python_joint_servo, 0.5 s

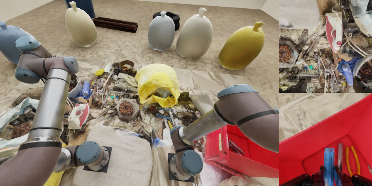R joints 12 -74 98 -117 -102 -120, 204 -853 275, -19 -10 -98, -67 74 5, 21. L joints 105 -108 101 -97 -94 19, 375 505 497, 25 -2 -97, 7 100 0, 88. Camera -117 4 1051, 62 4 -78, 9 -100 2
right.servo_j([0.217, -1.289, 1.705, -2.050, -1.781, -2.091])
right.gripper.move(0.021)
left.servo_j([1.831, -1.887, 1.766, -1.687, -1.647, 0.326])
left.gripper.move(0.088)

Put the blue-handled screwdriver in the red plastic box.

right.servo_j([0.223, -1.036, 1.880, -2.502, -1.808, -2.112])
right.gripper.move(0.000)
